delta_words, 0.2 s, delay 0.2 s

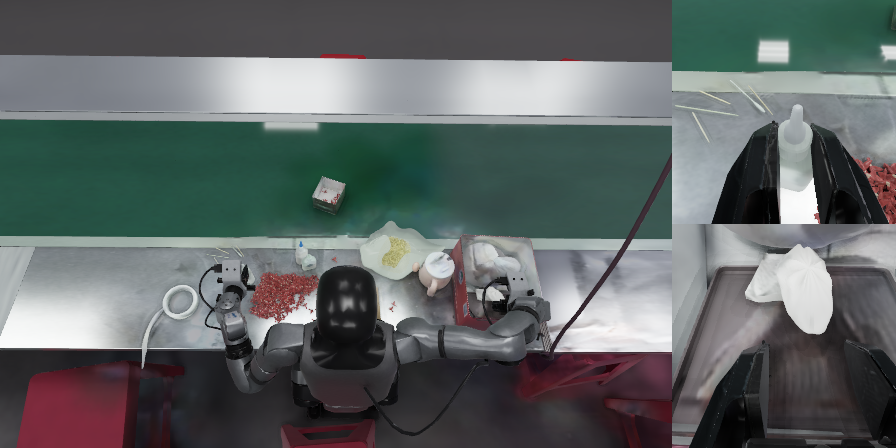R 470 1059 319, 0 94 34, 100 0 0, 44. L -257 1067 430, 1 48 88, 100 -1 0, 17. Camera 1167, 1 88 47, 100 -1 0

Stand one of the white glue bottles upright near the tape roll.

R right 0 tipaway 0 open 1 L left 20 up 29 away 11 tipaway 0 close 17
